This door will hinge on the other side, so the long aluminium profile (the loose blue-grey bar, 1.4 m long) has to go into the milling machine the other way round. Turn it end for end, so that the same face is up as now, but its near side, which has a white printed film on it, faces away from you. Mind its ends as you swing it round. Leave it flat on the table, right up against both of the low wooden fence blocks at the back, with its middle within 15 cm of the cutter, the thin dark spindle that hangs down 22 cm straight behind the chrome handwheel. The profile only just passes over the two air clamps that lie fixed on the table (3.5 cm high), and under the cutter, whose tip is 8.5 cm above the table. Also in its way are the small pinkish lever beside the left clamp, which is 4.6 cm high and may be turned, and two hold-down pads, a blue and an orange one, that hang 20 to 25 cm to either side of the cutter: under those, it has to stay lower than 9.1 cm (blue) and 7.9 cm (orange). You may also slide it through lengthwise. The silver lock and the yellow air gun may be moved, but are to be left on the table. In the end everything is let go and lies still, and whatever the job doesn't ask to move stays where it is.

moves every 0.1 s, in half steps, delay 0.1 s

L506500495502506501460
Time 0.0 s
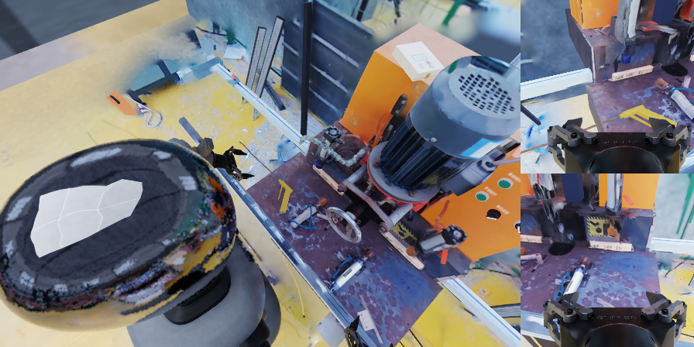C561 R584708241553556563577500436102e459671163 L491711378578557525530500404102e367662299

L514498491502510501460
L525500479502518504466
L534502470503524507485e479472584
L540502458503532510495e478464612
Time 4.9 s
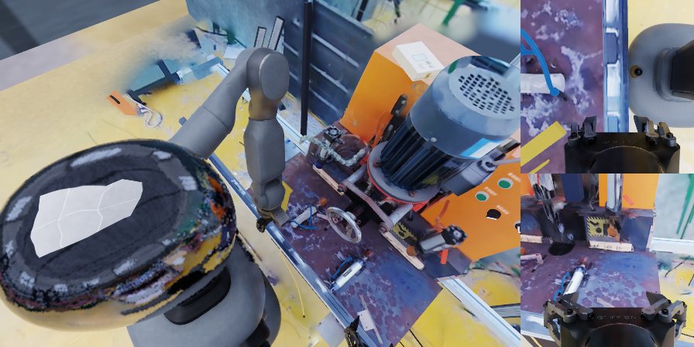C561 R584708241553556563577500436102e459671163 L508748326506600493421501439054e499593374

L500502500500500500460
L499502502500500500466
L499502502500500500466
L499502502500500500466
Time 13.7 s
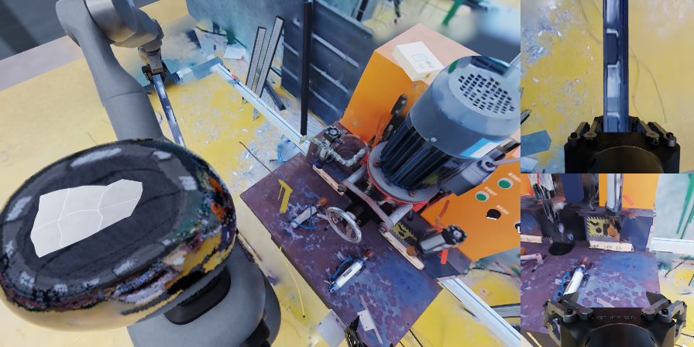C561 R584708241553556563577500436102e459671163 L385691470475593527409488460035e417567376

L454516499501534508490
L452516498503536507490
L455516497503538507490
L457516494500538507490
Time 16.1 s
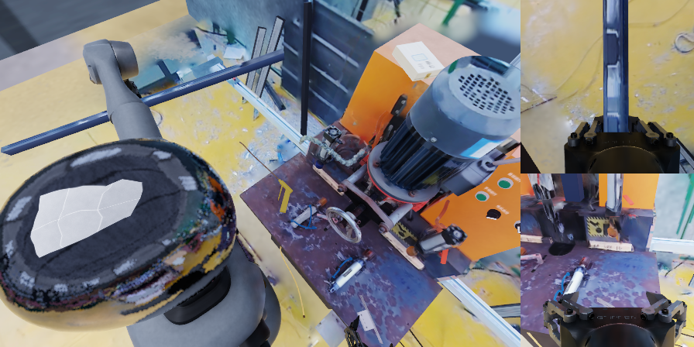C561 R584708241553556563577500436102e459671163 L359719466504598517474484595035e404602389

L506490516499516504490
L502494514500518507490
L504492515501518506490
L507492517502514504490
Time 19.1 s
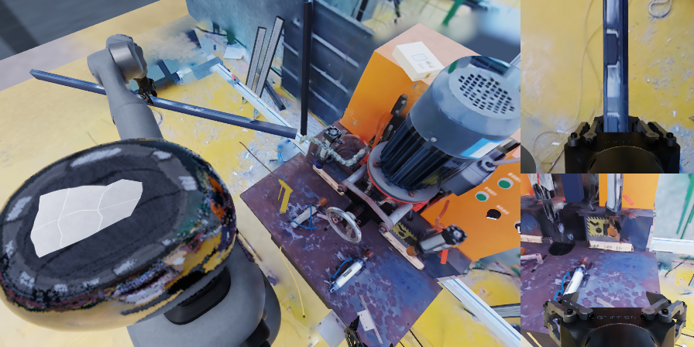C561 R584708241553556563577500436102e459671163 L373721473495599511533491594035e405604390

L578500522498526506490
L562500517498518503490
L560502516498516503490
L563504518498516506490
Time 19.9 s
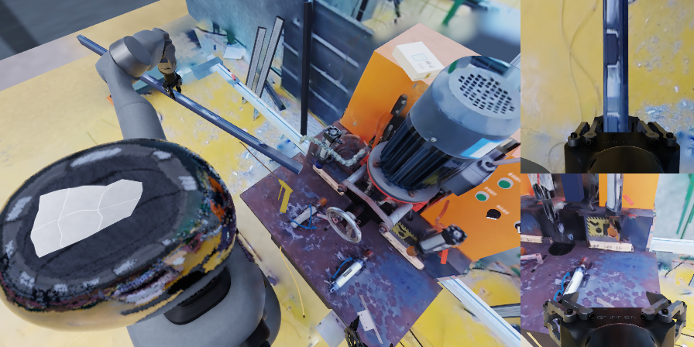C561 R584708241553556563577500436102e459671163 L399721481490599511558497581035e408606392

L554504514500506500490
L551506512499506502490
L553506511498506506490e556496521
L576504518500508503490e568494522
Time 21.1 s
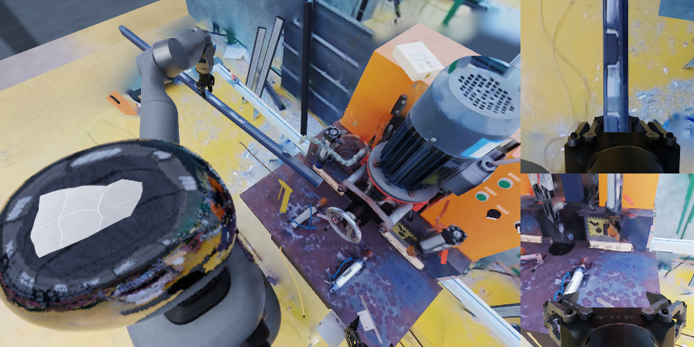C561 R584708241553556563577500436102e459671163 L434727486488599511568500574035e431610399

L552506503
L542508496502504501490
L547514492500502503490
L569516486497506500490
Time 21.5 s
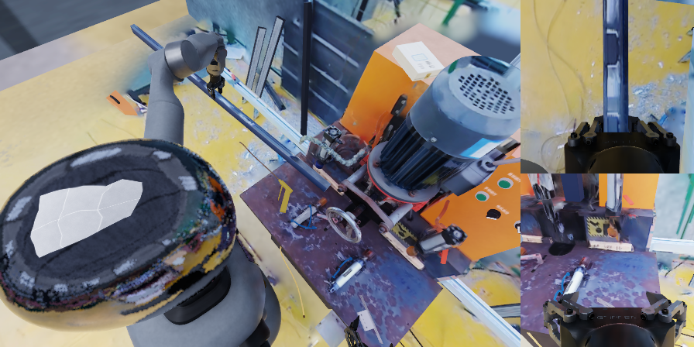C561 R584708241553556563577500436102e459671163 L445729487487598512570500571035e438611399

L553510489
L541506488500502500490
L542508483500502503490
L565510475497506500490
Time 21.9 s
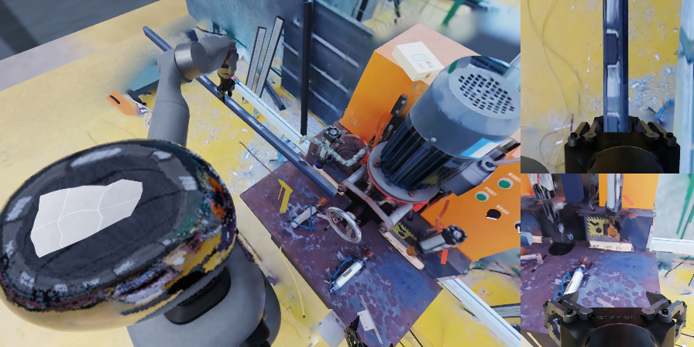C561 R584708241553556563577500436102e459671163 L456731485488599512572500570035e444611400

L552504483
L544504477498504499490
L542506469
L561506463498504499490
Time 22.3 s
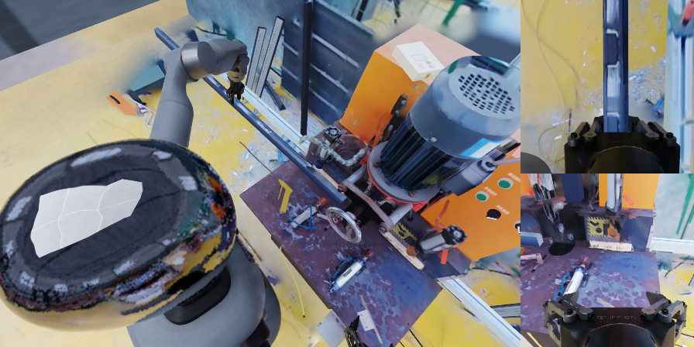C561 R584708241553556563577500436102e459671163 L468732480489599511574501567035e449610399

L549502473
L543502472498504499490
L546502467
L560502457500504500490
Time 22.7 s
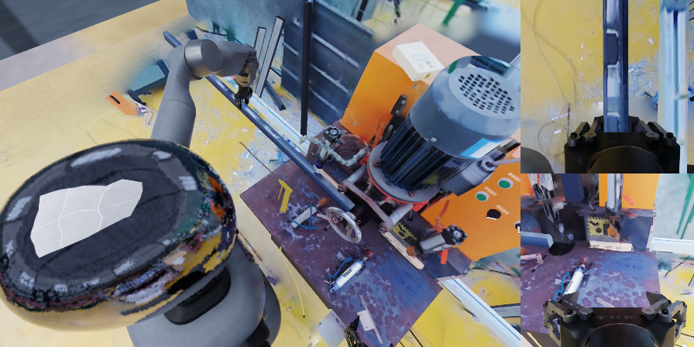C561 R584708241553556563577500436102e459671163 L478734474489599511576501565035e452607399

L545500468
L540500465498504499490
L545500458
L558500450
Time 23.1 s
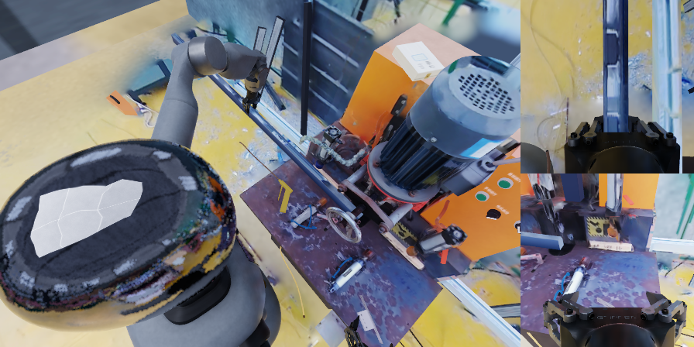C561 R584708241553556563577500436102e459671163 L488734467489599511577501564035e456605398

L542500462
L540500462498502499490
L542500456
L557500445
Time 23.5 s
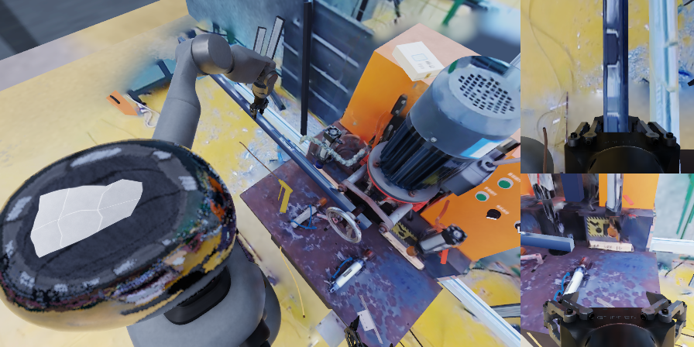C561 R584708241553556563577500436102e459671163 L496735459489599511578502563035e459602397

L546498457
L539498459
L538500454
L552500441500502500490
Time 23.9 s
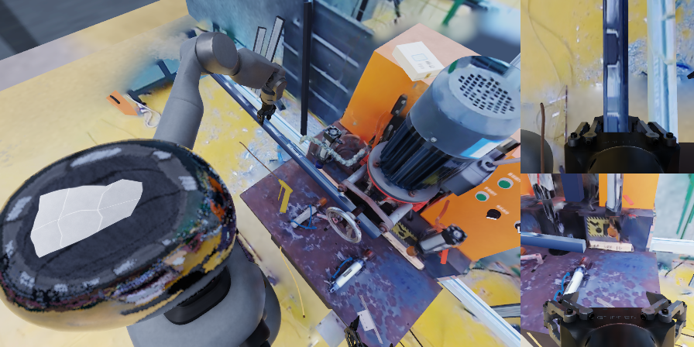C561 R584708241553556563577500436102e459671163 L504736450489599511578502563035e463600395

L544496456
L538496458
L538498454
L549500439
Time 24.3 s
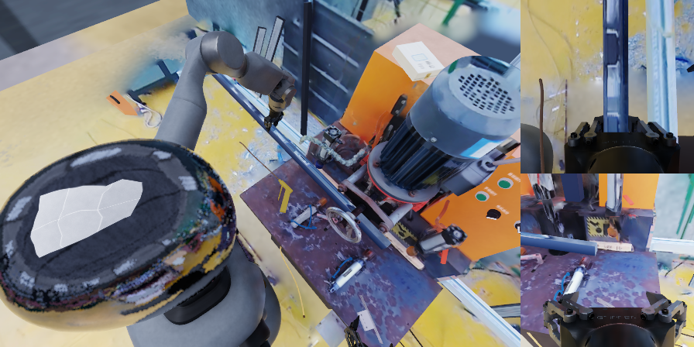C561 R584708241553556563577500436102e459671163 L512737441489599511578502563035e467598394

L540498455
L533498457
L535498451
L548498436
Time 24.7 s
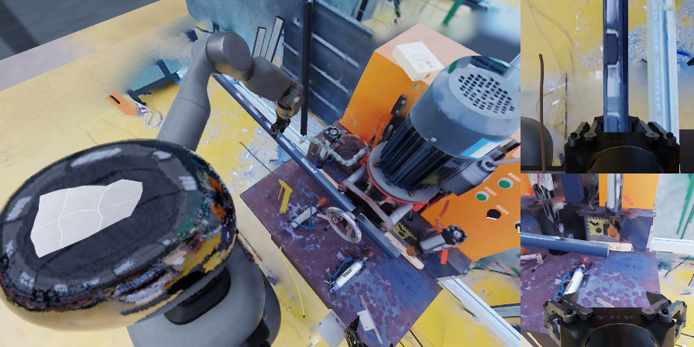C561 R584708241553556563577500436102e459671163 L519737433489599511578502562035e471597392

L534498456e522488486
L528500458e521490488
L527500453
L525498459
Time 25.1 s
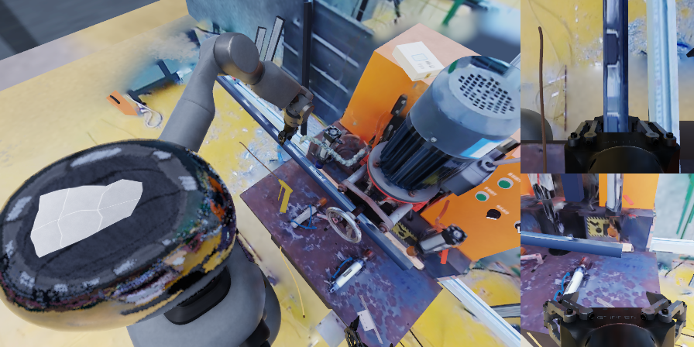C561 R584708241553556563577500436102e459671163 L527738422489599511578501562035e477596389

L531498453497500498490
L530500455
L518500468
L518502476
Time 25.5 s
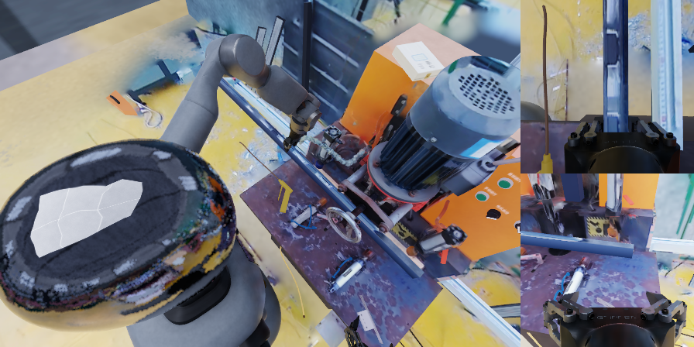C561 R584708241553556563577500436102e459671163 L532738415490599510577502563035e480595388

L516506477
L516516477497502498490
L514520483496502495490
L506514495
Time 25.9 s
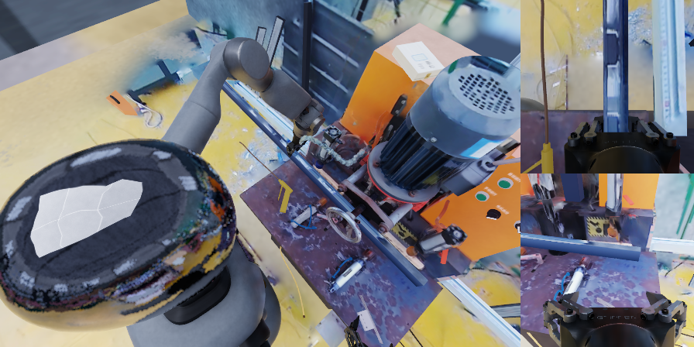C561 R584708241553556563577500436102e459671163 L536741409491599509579502562035e483597387

L503510500498500499490e506506499
L507510497
L504510498498502499490
L499508502
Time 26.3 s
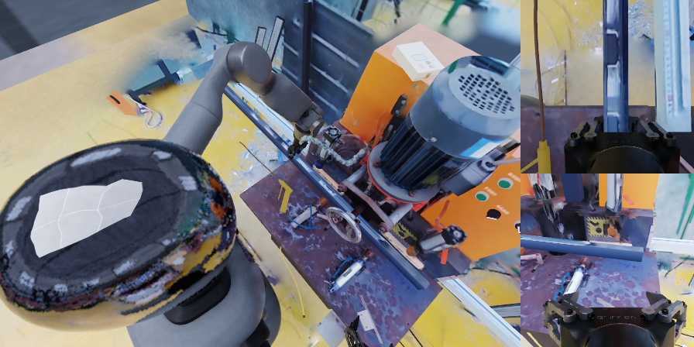C561 R584708241553556563577500436102e459671163 L537744408492599508579502561035e484599387

L500506503500500497490
L500506503
L501506498497500498490
L501508496
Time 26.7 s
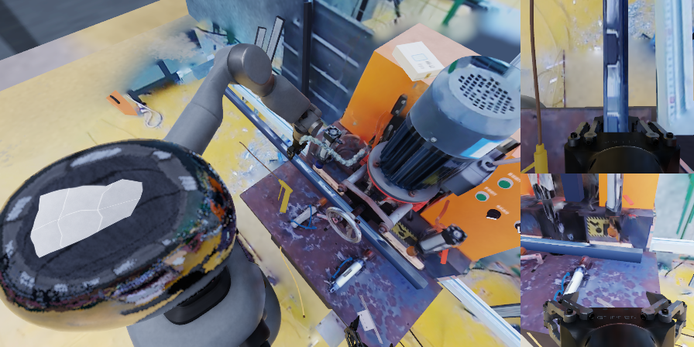C561 R584708241553556563577500436102e459671163 L537746408493599508579501561035e484601387

hold
hold
hold
hold
hold
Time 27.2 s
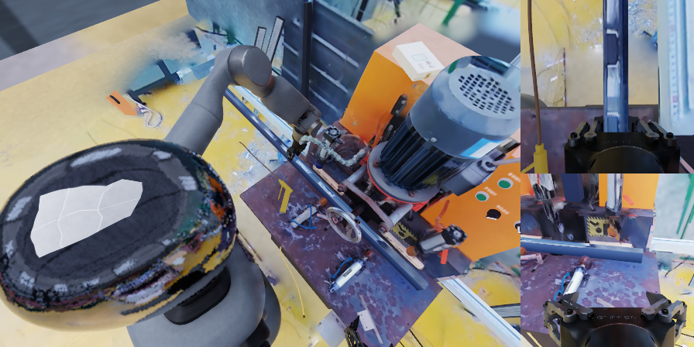C561 R584708241553556563577500436102e459671163 L537747408493600506579501561035e484602387

hold
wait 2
L502498501500500500524
L502498501500498500524
L482500524500498500521
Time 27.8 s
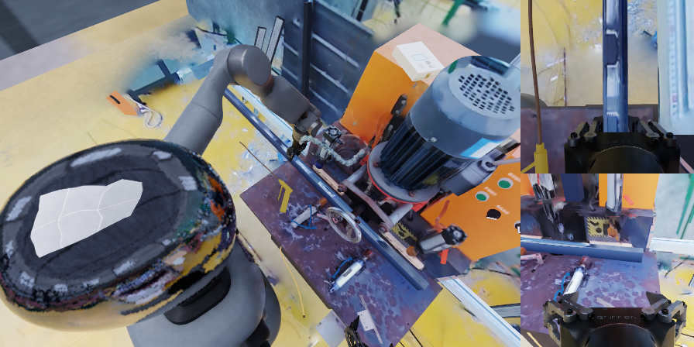C561 R584708241553556563577500436102e459671163 L538747408494600506579501561044e484602388

L456506544500500500507
L458506541
L458506541
L456506547
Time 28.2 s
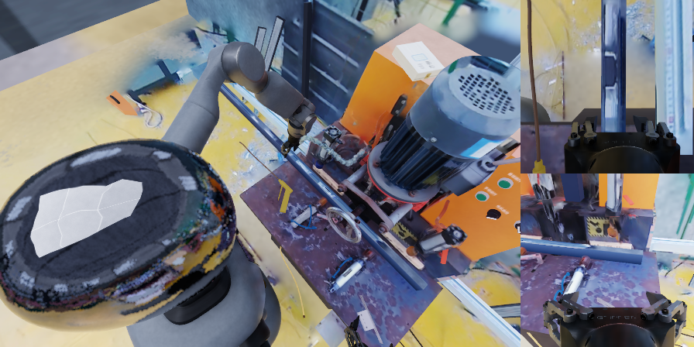C561 R584708241553556563577500436102e459671163 L533746414494600507579500562057e480601389

L439506564
L456506544
L458504544
L453504552
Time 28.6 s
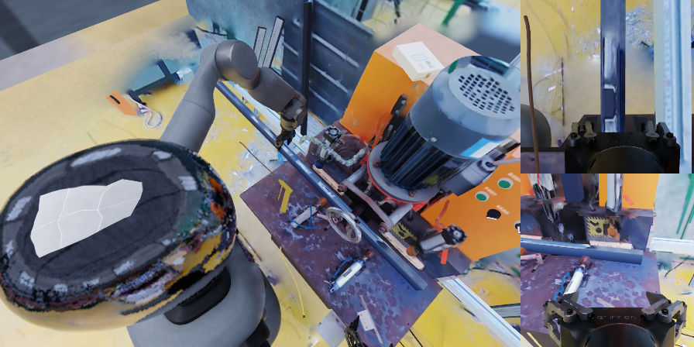C561 R584708241553556563577500436102e459671163 L526746424495600506579500561057e475602392

L439506564
L456506544
L455508542e495508504
L448510549e494510505
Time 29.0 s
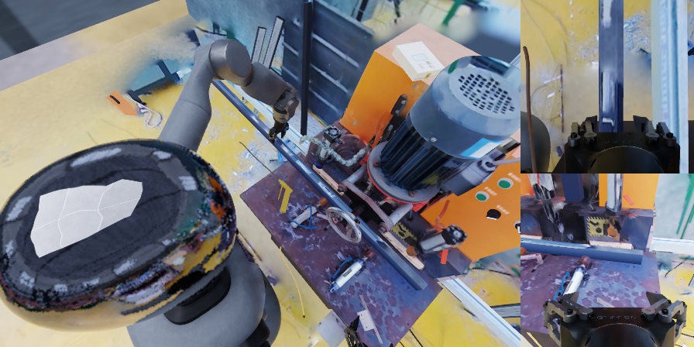C561 R584708241553556563577500436102e459671163 L519746433495600507579500561057e471603394

L436508562
L451508544
L454508543
L449508550
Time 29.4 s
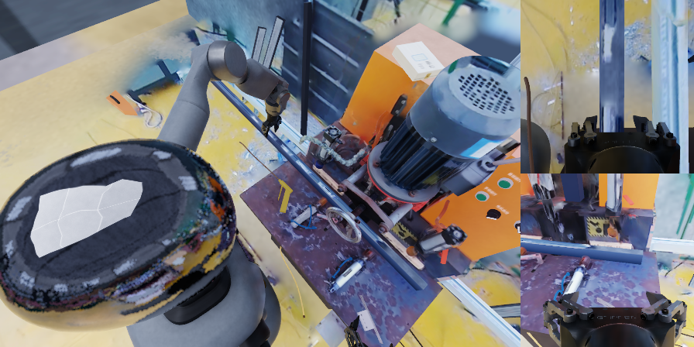C561 R584708241553556563577500436102e459671163 L511746443495600507579500561057e468605395

L436508562
L450506545
L454506543
L454506543
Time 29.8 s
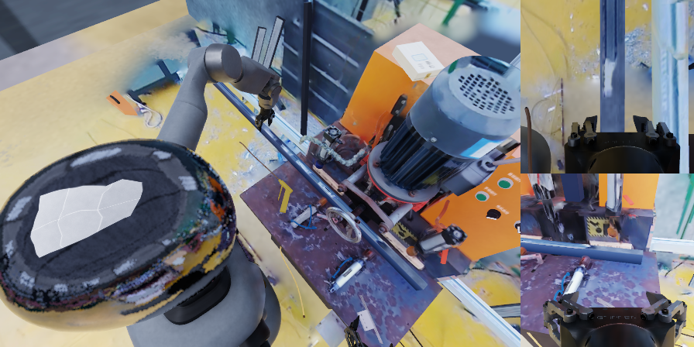C561 R584708241553556563577500436102e459671163 L504746452495600507579500561057e465608396

L449506547
L460506538
L466506530
L472506522
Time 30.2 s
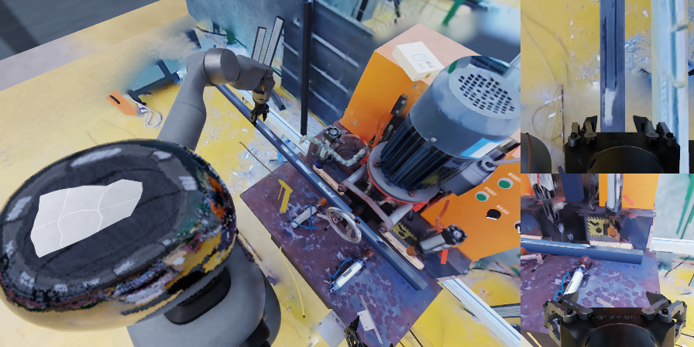C561 R584708241553556563577500436102e459671163 L497746460495600507579500561057e464611397

L477506518
L482506514
L485506511
L485506507
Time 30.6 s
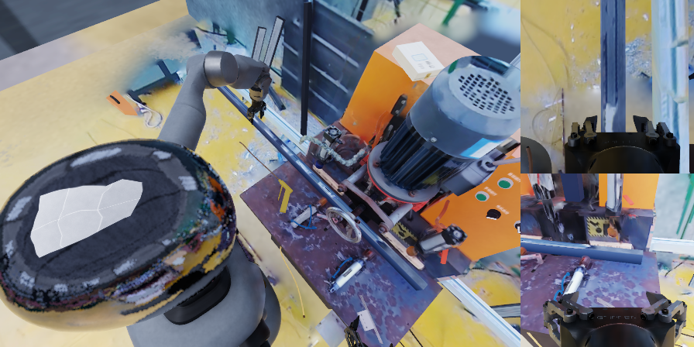C561 R584708241553556563577500436102e459671163 L494746465494600507579500561057e463614398

L485506507
L485506507
L485506507
L489506502
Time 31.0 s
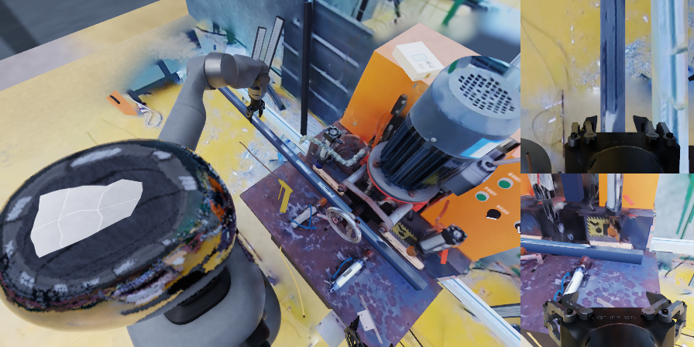C561 R584708241553556563577500436102e459671163 L492746467495600507579500561057e463615398

L491506499
L494506495
L494506495
L494506495
L494506495
L495506496
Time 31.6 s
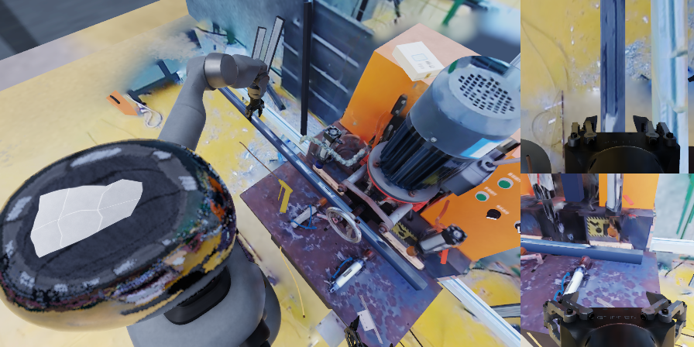C561 R584708241553556563577500436102e459671163 L491746467494600507579500561057e462616398

L497504498
hold
hold
hold
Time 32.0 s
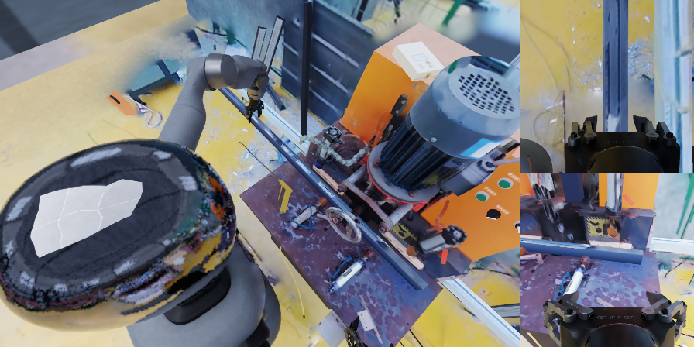C561 R584708241553556563577500436102e459671163 L491747467494600507579501561057e462616398

L500504500502500501460
L498506499502500501460
Re508480479 L500492497499502502460
Re511472471 L501474496499502502466
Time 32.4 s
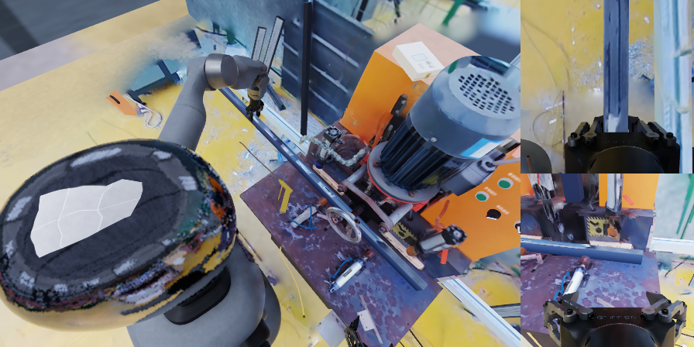C561 R585708241553556563576501435102e459670163 L491747467494600507579501561035e462616398

R496504499 L516474482500500500466
L534482470501500498466
L548494453
Re513472472 L554496445
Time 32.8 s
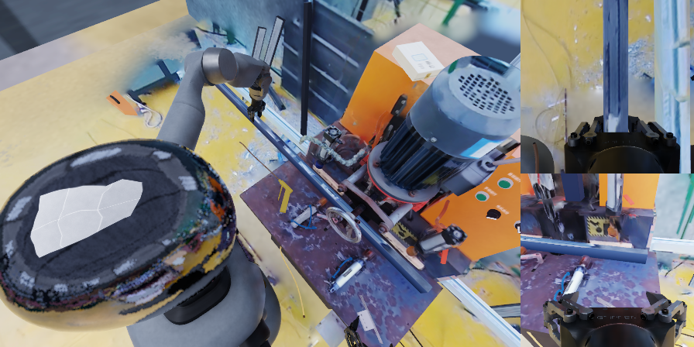C561 R584708241553556563577500436102e460668160 L494744462493600507579502562035e463611397

Re515468466 L553496444
R497504500 L550496445
L551496446
L555496444
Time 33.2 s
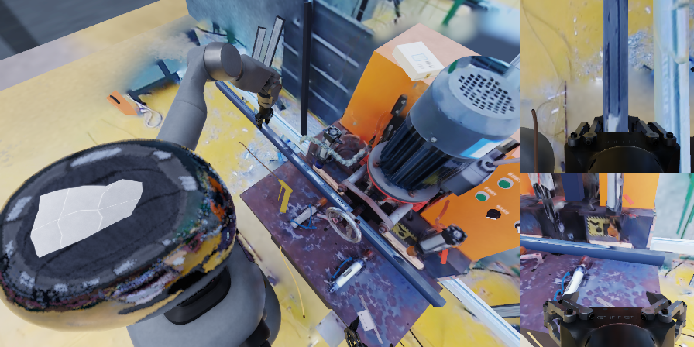C561 R584709241553556563577500436102e461664156 L503744451493600506579502561035e466606396

Re514472473 L558494443e533476485
Re517466470 L561494443e534478483
R496504499 L556494446
L551496446
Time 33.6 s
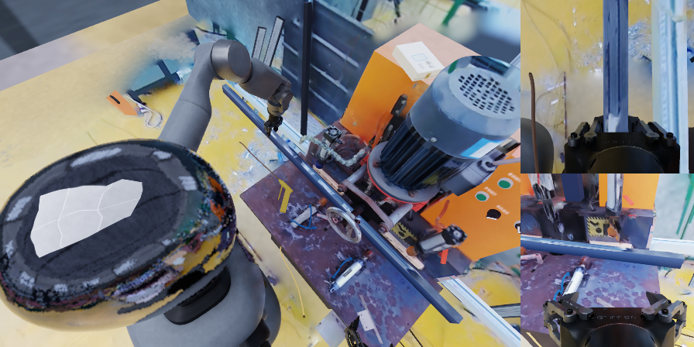C561 R584708241553556563577500436102e463661154 L513744440493600506579502561035e472602393

L557494445
Re516470474 L561492443
Re518466471 L561494443
L561494443
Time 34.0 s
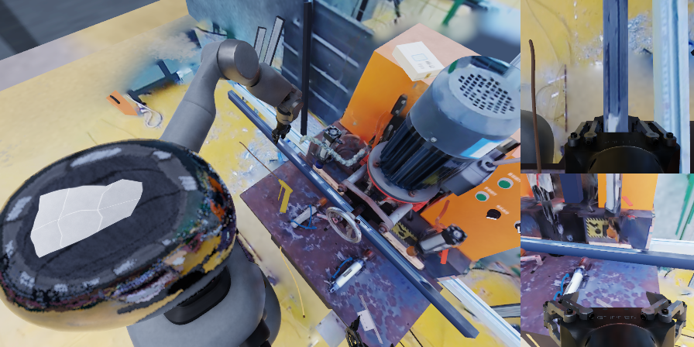C561 R584708241553556563576500435102e464659152 L522745429492599507579502561035e477600390

L561494443
R505504521500500500460 L558496443
R505510541499498502460e550498475 L556496442
R503504537500496500460e548488471 L538498461
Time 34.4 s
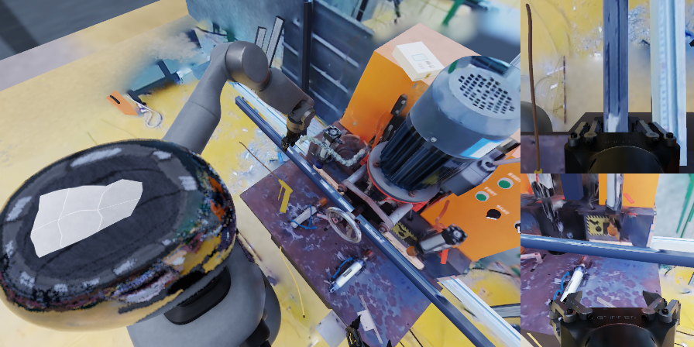C561 R585710243553557563576500435083e467659150 L532744418493599507579502561035e483599388

R500510544500494500460 L521504481
R504518560497496500460 L510510493
R506518573497494500460 L515512493
R503508551500496500467e571502480 L514504498
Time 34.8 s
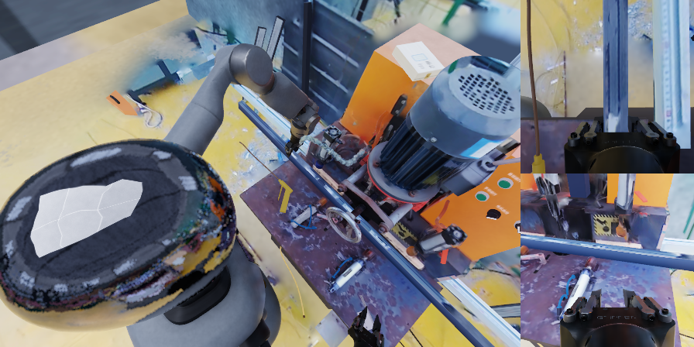C561 R585712253551558564578500438027e478662147 L535746413493600506579502561035e485600386

R503510547499496502480e578496477 L512498501
R501522557496494502494 L506498502
R505520572499494502500 L506498502
R504514550e578508497 L506498502
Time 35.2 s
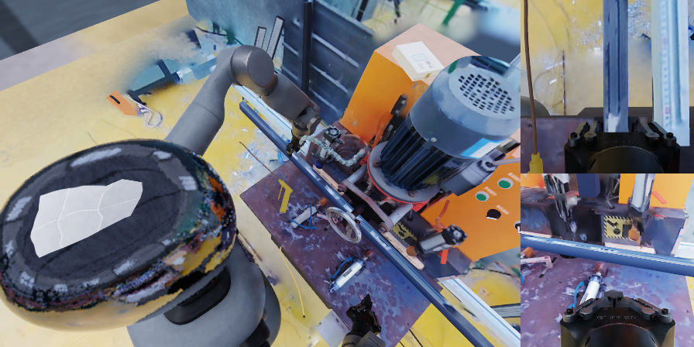C561 R586715265548559565580500440000e492666146 L536746413493600506579502561035e486601386

R507514549499496502500e587502496 L506498502501498498524
R504522560494494501500 L504500501501498498524
R506522571497494500500 L502500501500500500521e509496494
R505514548e570512516 L497500500499500502507e509496494
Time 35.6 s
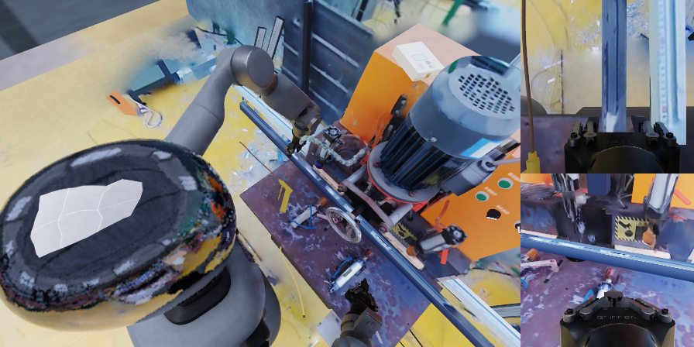C561 R587718277546560565582499443000e507671149 L538746413494600507579501562054e486601386

R507516545499498502500e574506517 L494490505
R507522555494496501500 L491480506
R506524566496494502500 L490476503498500499500
R506516546e555516530 L490486500
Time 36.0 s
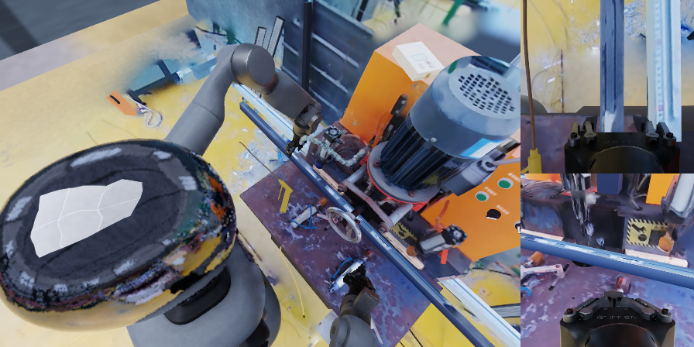C561 R588722289543561566584499446000e519677155 L538743413494600507579500561057e486599385

R508518543497498500500e558510529 L486478502496500499500
R511526553 L484464501
R510528564496498502500 L484454508497500498500
R508522543e561498529 L487470501
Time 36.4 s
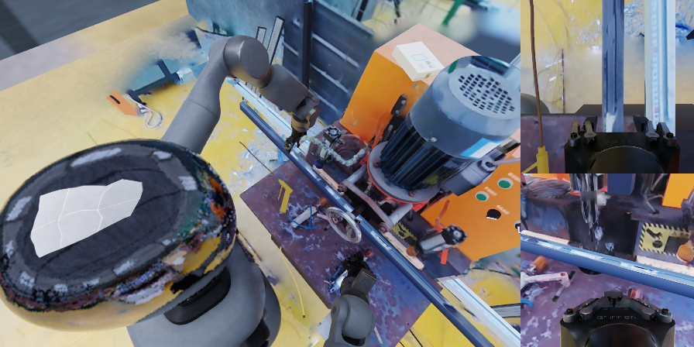C561 R589725301541562567585499448000e529683164 L537737414496600505579500561057e482594386

R519528536 L475476504
R522540541 L465472507497500500500
R524548549499500502500e539514548 L459464512496498499500
R517536532e545494527 L470476508
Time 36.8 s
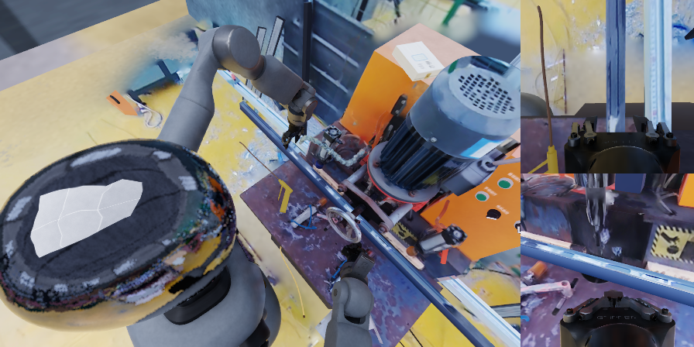C561 R591730311540563567586499449000e537687173 L532730416497600503579500561057e476589387

R524534522 L472480505
R521534522 L472482505497502500500
R521534522e533496526 L471482506
R517530517e539486518 L475486504
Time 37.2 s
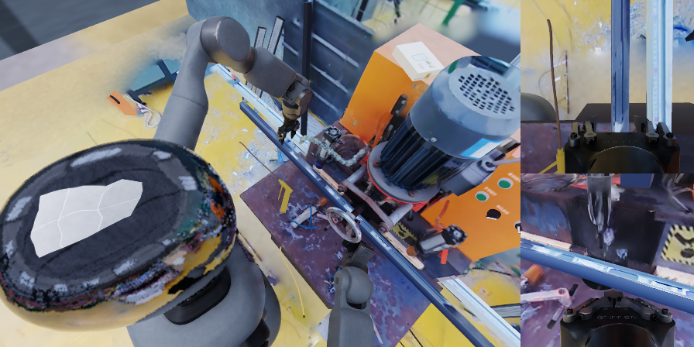C561 R594735319539563567587500450000e543688180 L528726418498600502579500561057e471585388

R520526507 L479488502497500500500
R515524503 L482490502
R510520503 L484494501
R510516500e531480505 L488496499
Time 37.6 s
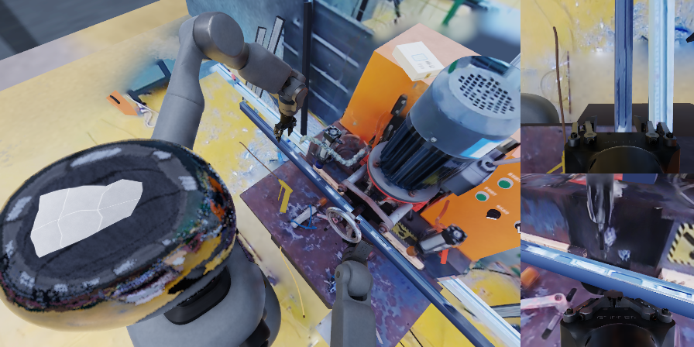C561 R597739323539563567587499450000e549686184 L525723419498600502579500561057e467583388

R511516498e538474502 L487496501
R515516493 L487496501
R512516494 L487496501
R510516497 L488498499
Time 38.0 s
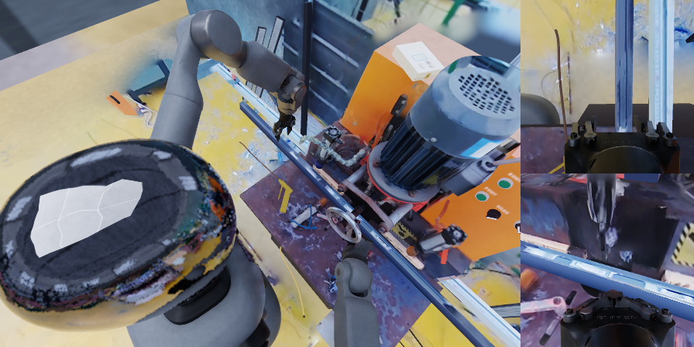C561 R597740325539563567587499450000e553684186 L524722420498600502579500561057e466583388

R508512496e519486501 L490500497
R507510490e517484497 L492500497
R509508484 L494502498
R509508484 L493502500
